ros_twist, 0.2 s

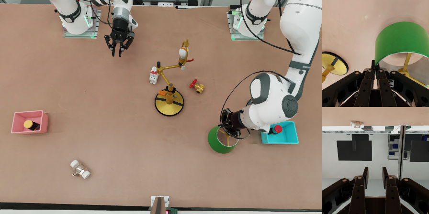R 328 -215 213, 99 -6 -12, 6 100 0, 29. L 647 283 114, -6 -33 -94, 89 40 -20, 5. Camera 889 6 1027, -34 -1 -94, -1 100 0

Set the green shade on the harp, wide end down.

right_twist: {linear: {x: 0.000, y: 0.000, z: 0.000}, angular: {x: 0.00, y: 0.00, z: 0.00}}
right_gripper: {position: 0.029}
left_twist: {linear: {x: 0.001, y: 0.002, z: -0.004}, angular: {x: 0.00, y: 0.00, z: 0.00}}
left_gripper: {position: 0.000}
